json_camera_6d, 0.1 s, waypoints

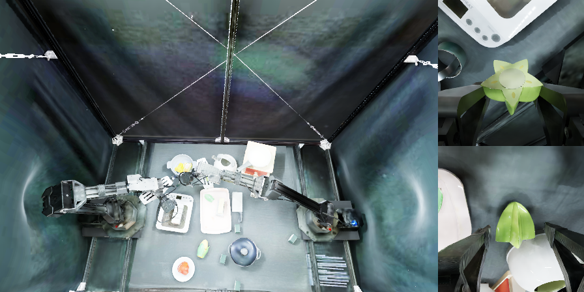R -49 160 1286, 11 30 95, -27 -91 32, 61. L -294 216 1166, -16 34 93, -75 57 -34, 37. Camera 1259, 3 -45 -89
{"right": {"position": [-0.049, 0.160, 1.286], "rotation": [-0.957, 0.290, 0.017, -0.270, -0.909, 0.318], "gripper": 0.061}, "left": {"position": [-0.294, 0.216, 1.166], "rotation": [0.645, 0.747, -0.159, -0.747, 0.573, -0.337], "gripper": 0.037}}

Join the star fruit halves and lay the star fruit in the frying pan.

{"right": {"position": [-0.047, 0.166, 1.298], "rotation": [-0.955, 0.294, 0.027, -0.270, -0.907, 0.322], "gripper": 0.062}, "left": {"position": [-0.294, 0.216, 1.166], "rotation": [0.642, 0.748, -0.167, -0.750, 0.568, -0.339], "gripper": 0.026}}
